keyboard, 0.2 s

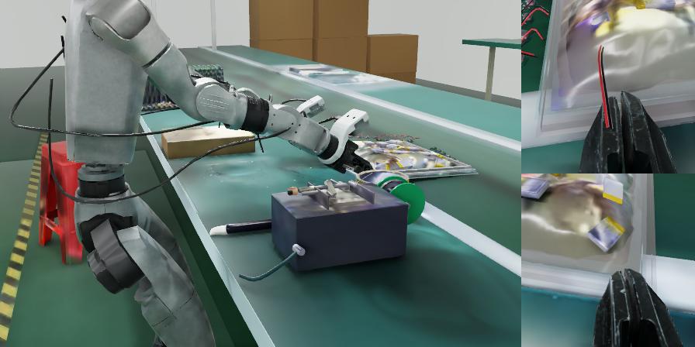R 206 316 1099, 76 52 37, 44 0 -90, 0. L 152 319 1293, 85 52 12, 14 0 -99, 0. Camera 337, -1 28 96, 100 2 0

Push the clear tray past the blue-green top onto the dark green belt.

R> d4 r3 w2 e1 j1 L> d4 r3 w2
